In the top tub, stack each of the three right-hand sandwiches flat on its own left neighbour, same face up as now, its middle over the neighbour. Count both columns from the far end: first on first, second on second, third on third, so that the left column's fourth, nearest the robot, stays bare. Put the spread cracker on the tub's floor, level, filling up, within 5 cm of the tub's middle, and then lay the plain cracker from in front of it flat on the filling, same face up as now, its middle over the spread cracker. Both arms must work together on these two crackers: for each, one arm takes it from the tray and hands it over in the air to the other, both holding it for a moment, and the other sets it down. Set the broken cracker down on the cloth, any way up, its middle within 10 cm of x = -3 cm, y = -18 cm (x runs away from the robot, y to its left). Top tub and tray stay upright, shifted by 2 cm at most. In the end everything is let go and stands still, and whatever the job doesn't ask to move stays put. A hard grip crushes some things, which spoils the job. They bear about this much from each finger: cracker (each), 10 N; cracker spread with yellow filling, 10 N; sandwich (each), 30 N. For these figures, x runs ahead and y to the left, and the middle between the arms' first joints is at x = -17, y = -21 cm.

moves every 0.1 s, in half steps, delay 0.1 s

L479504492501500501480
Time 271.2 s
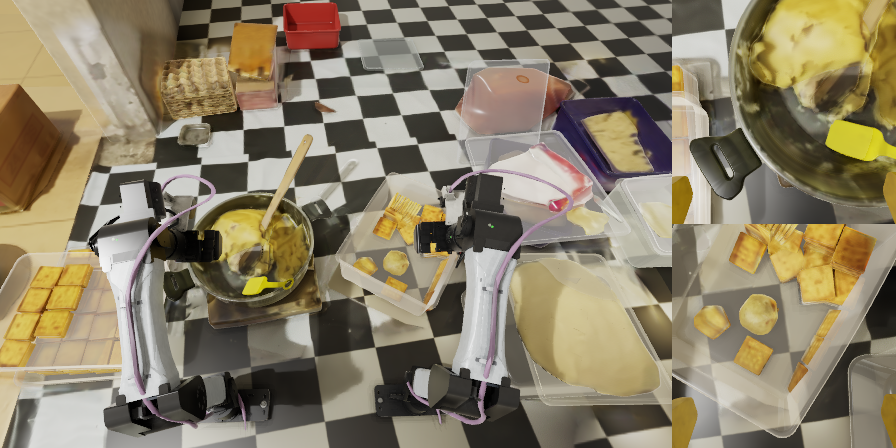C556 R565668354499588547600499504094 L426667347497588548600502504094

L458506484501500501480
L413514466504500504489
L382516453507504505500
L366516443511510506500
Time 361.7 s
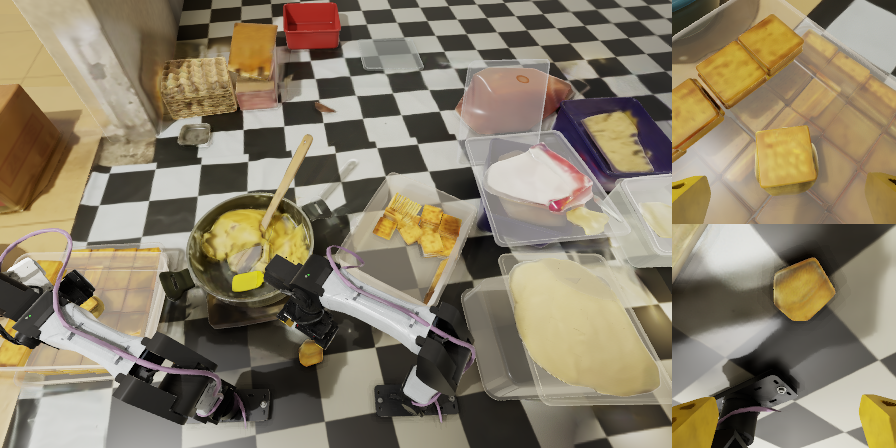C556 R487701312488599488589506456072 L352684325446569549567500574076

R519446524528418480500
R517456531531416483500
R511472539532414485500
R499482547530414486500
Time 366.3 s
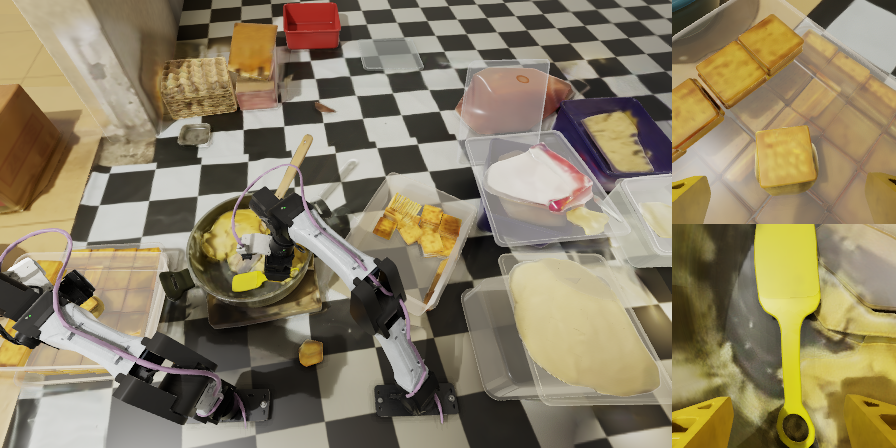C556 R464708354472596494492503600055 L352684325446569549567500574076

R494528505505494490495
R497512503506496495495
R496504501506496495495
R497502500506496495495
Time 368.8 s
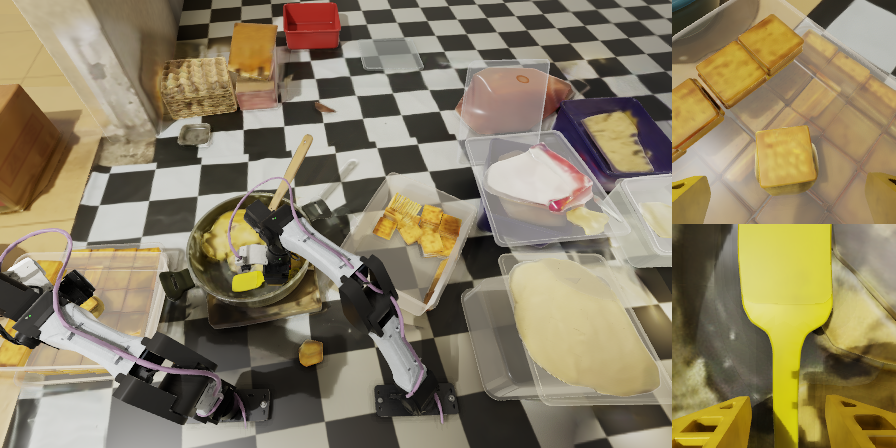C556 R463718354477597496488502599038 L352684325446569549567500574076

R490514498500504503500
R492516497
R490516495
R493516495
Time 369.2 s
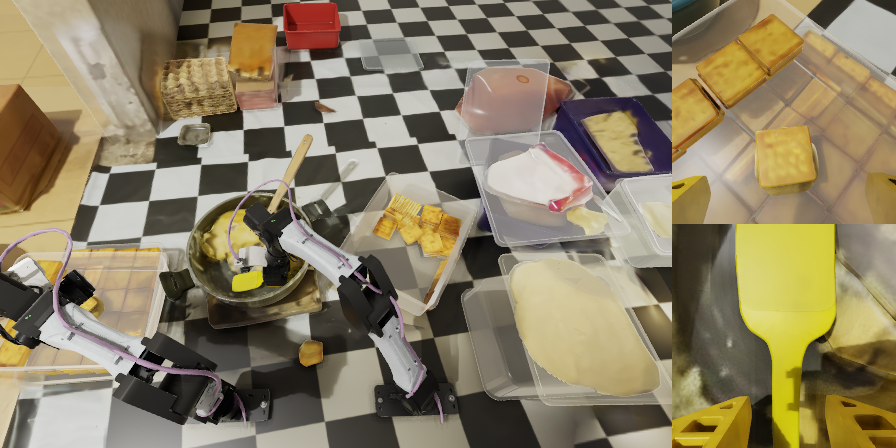C556 R462719354476597496488501599038 L352684325446569549567500574076

R494516497
R494518497
R496516498
R496518498
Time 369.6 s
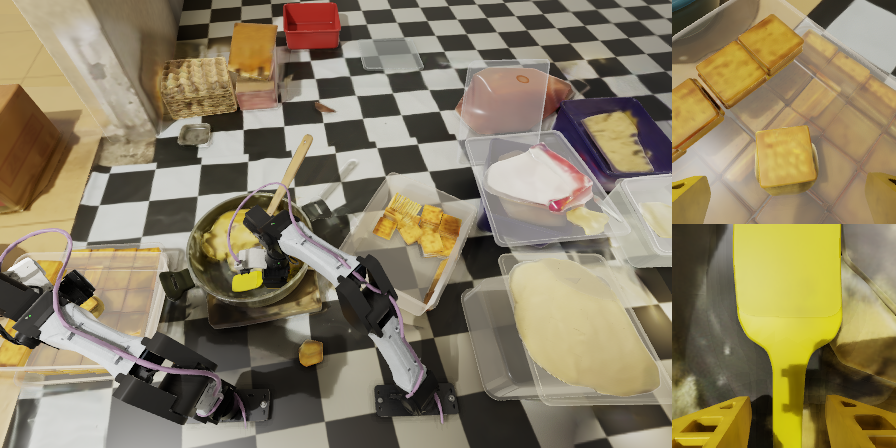C556 R462722354476597496488501599038 L352684325446569549567500574076

R496518498
R497520497
R497522497
R497516497
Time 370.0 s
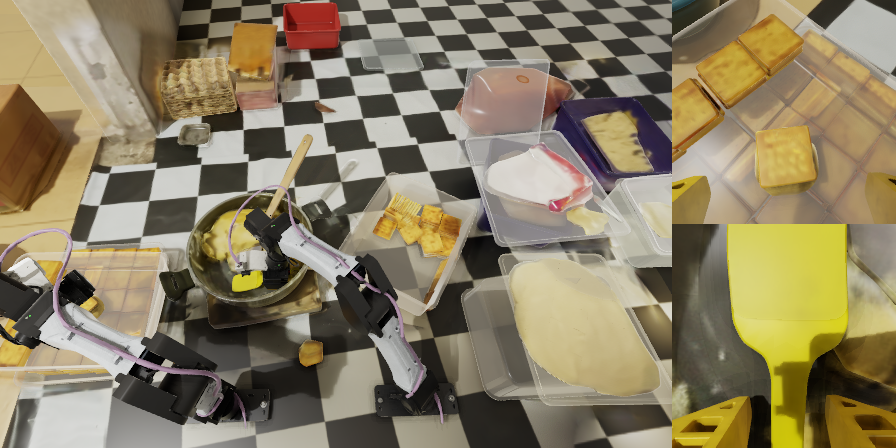C556 R462724353476597496488501599038 L352684325446569549567500574076

R496508498
R496504498
R497504497
R497504497
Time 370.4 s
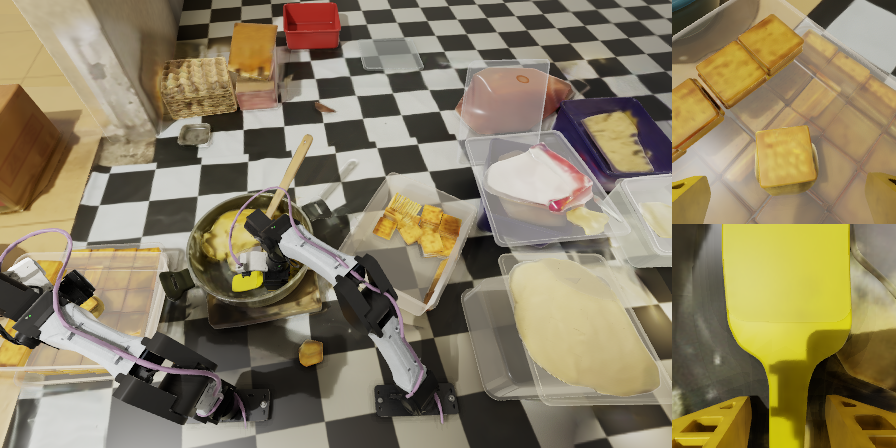C556 R462725354476597496488501599038 L352684325446569549567500574076

R497504497
R499504496
R500504497
hold
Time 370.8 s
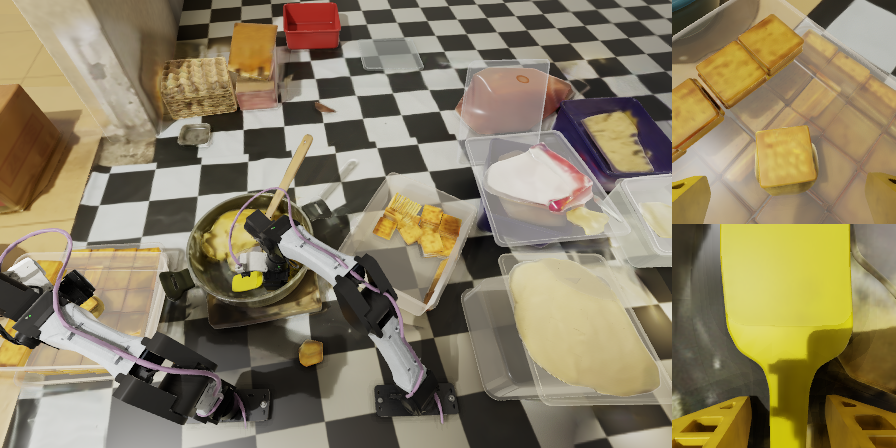C556 R461725353476597496489501599037 L352684325446569549567500574076

hold
hold
hold
R501498499499500499495
R501498499499500499495
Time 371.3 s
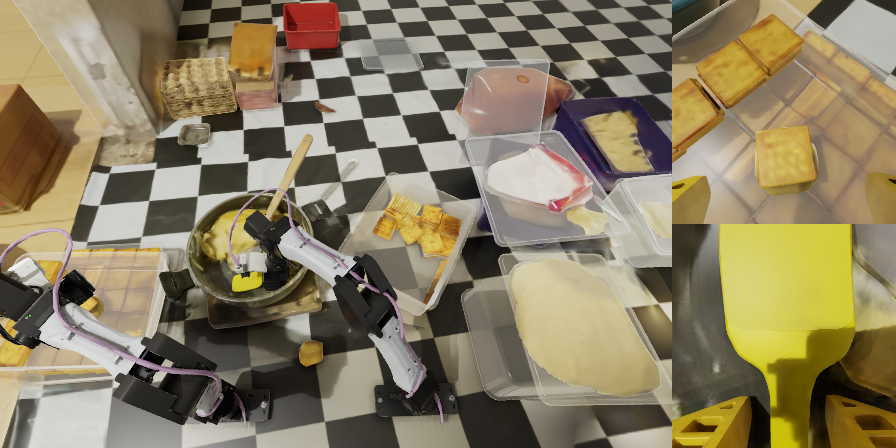C556 R461726353476597496489501599036 L352684325446569549567500574076

R500498500500500500494
R499496501500500500494
R499498501500500500494
R499496501500500500494
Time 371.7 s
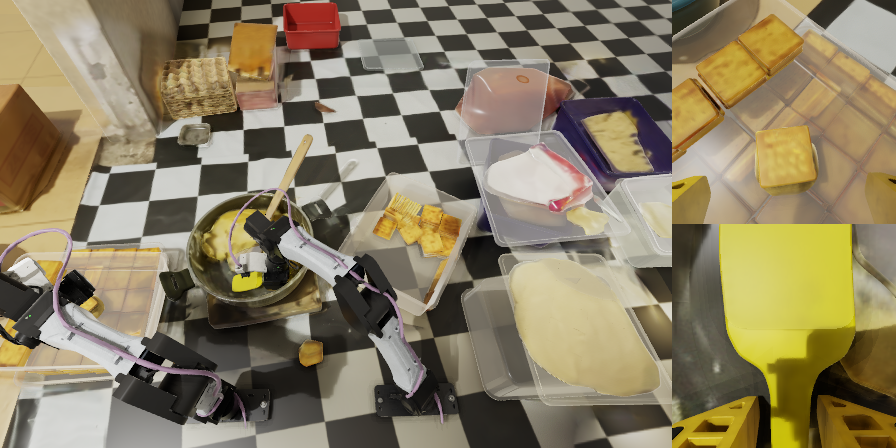C556 R461726353476597496489501599027 L352684325446569549567500574076

R497496503501500501494
R497496503501500501494
R497496503501500501494
R497496503501500501494
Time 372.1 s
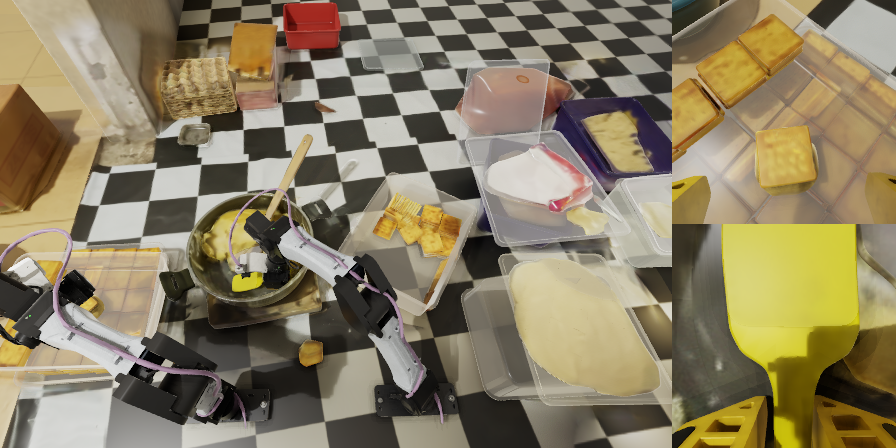C556 R461726353476597496489502599019 L352684325446569549567500574076

R497496503501500501494
R497498503501500501495
hold
hold
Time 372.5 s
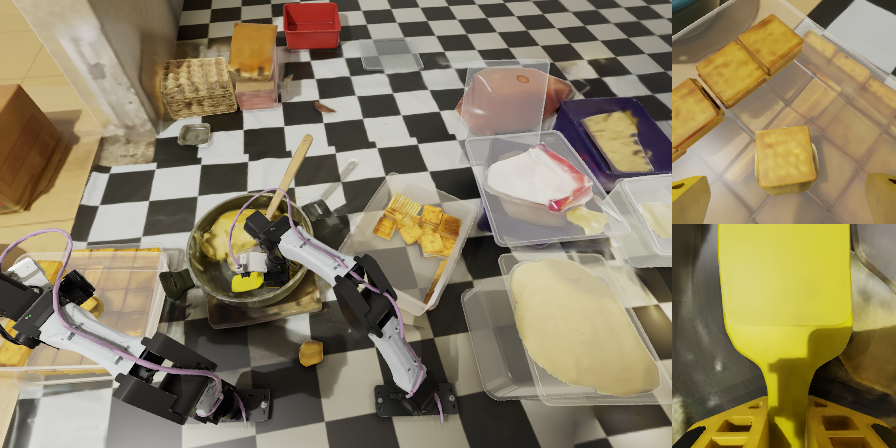C556 R461726353476597496489501599014 L352684325446569549567500574076

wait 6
R501490499500500497500
R500482497499502493500
R500460497502506485500
R505450490501508475500
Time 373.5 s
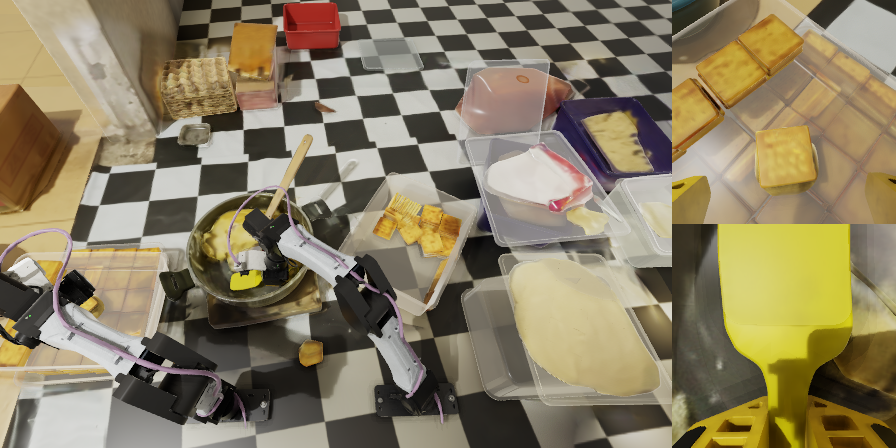C556 R460722354476597498491500600014 L352684325446569549567500574076

R512450478499514469500
R526454466498520464500
R542466457493532466500
R549472450493540468500
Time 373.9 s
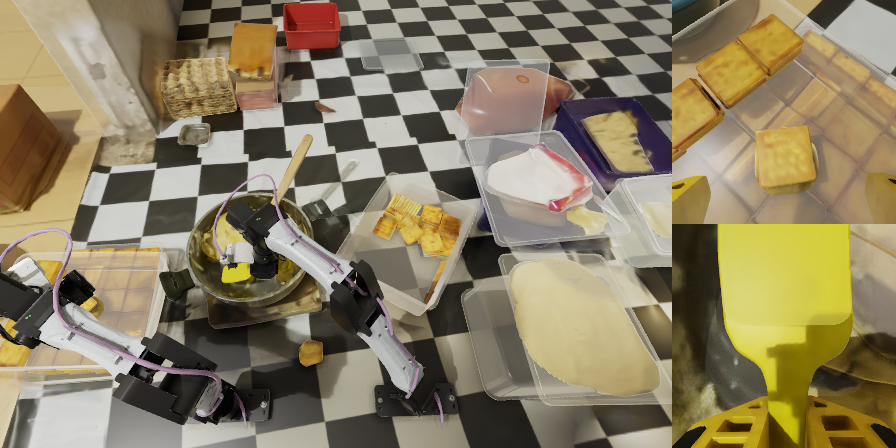C556 R458711352484599501498498600014 L352684325446569549567500574076

R549476450493544474500
R542470454497546481500
R533464462502542490500
R531458466503538494500
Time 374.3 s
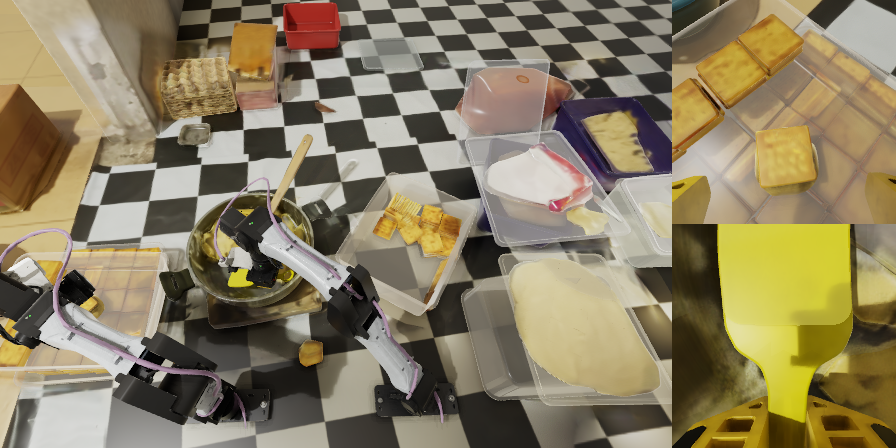C556 R462710345495600498518503598014 L352684325446569549567500574076

R525458477506528497500
R519466485504520499500
R516478491504512499500
R515484492503506497500
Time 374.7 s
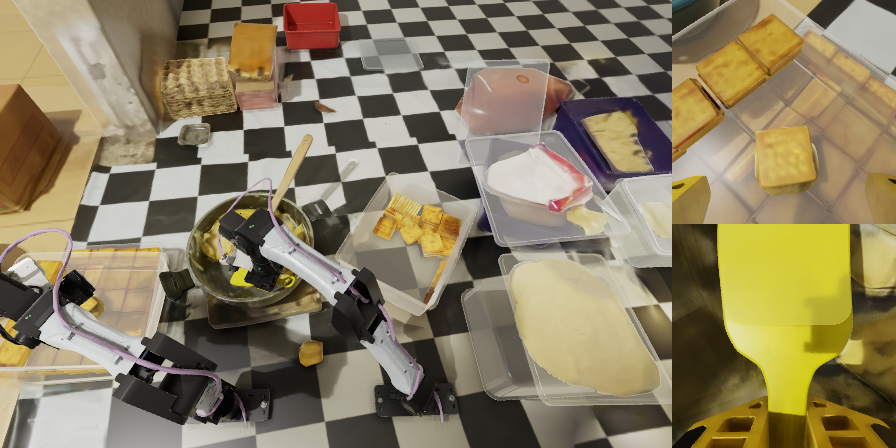C556 R463707343495600499530502595014 L352684325446569549567500574076

R513482494
R512480495
R512480495
R509480495
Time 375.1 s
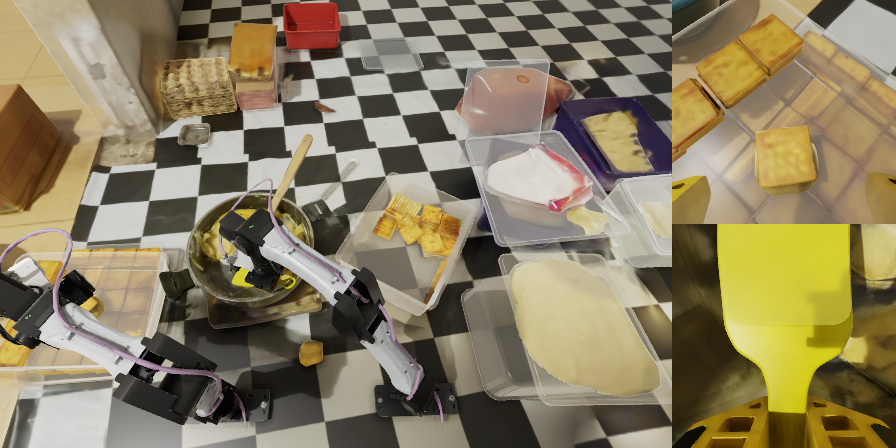C556 R464707343496600500531502595014 L352684325446569549567500574076

R507486496
R506496497
R503504500
R501506501
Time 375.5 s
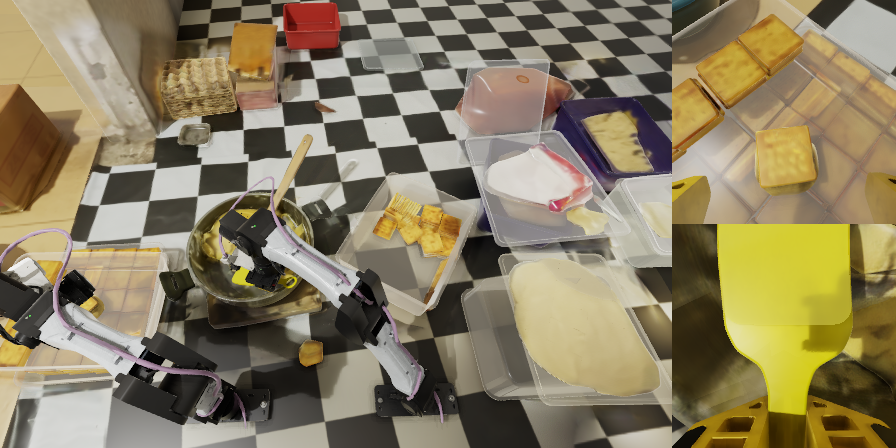C556 R465704342495600501531500595014 L352684325446569549567500574076

hold
R499504501
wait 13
R499508501
R499512501500500497500
R499518499
R500520500499500496500
